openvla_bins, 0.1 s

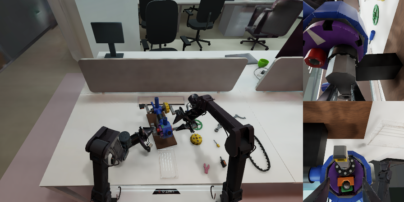R 143 148 856, -68 60 42, 25 73 -64, 44. L 15 169 881, 85 -38 37, -3 65 76, 17. Camera 890, 0 -67 -74

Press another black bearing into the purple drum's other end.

128 128 128 128 128 128 131 128 128 128 128 128 128 0
